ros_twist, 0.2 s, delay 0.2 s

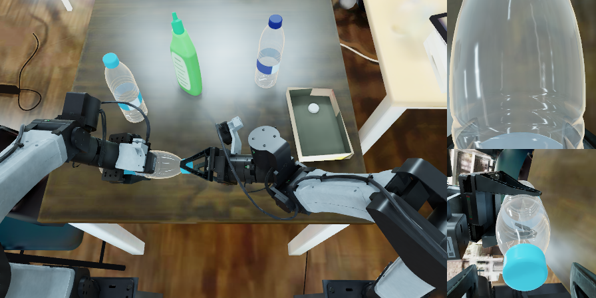R 258 81 119, 15 95 -27, 24 -29 -92, 68. L 278 195 76, 13 -59 -80, -97 9 -22, 60. Camera -3 7 749, 43 1 -90, 1 -100 -1

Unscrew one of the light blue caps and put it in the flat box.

right_twist: {linear: {x: 0.001, y: 0.017, z: -0.004}, angular: {x: 0.00, y: 0.00, z: 0.00}}
right_gripper: {position: 0.068}
left_twist: {linear: {x: 0.000, y: 0.000, z: 0.000}, angular: {x: 0.00, y: 0.00, z: 0.00}}
left_gripper: {position: 0.050}
